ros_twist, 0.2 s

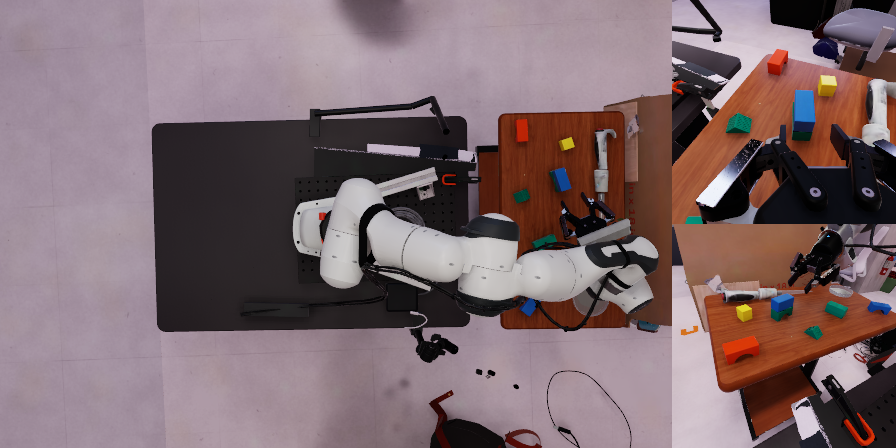R 590 87 77, -33 76 -56, 92 40 1, 54. Camera 9 69 2018, -3 -3 -100, 100 2 -3

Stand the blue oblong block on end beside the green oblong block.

twist: {linear: {x: -0.006, y: 0.017, z: -0.006}, angular: {x: 0.06, y: 0.03, z: -0.07}}
gripper: {position: 0.053}
